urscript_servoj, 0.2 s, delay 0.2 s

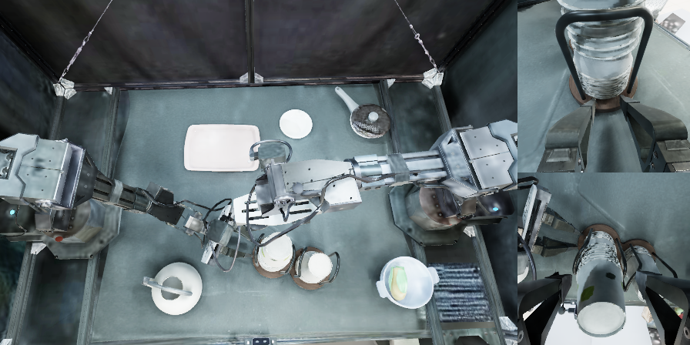R joints 6 16 -22 2 97 93, -64 -37 229, -3 -4 -100, 8 -100 3, 61. L joints -2 21 48 27 -46 -10, -93 18 36, -37 -83 -42, -91 40 0, 26. Camera -175 9 838, 34 -2 -94, -4 -100 1
servoj([0.0962, 0.2776, -0.3785, 0.0414, 1.6853, 1.6224]) # right
rq_move(0) # right
servoj([-0.0374, 0.3715, 0.8361, 0.4650, -0.8112, -0.1790]) # left
rq_move(146) # left

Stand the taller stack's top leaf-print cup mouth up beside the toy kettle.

servoj([0.1429, 0.2790, -0.3815, 0.0346, 1.6760, 1.6704]) # right
servoj([-0.0390, 0.4080, 0.8155, 0.4552, -0.8362, -0.1620]) # left
rq_move(145) # left
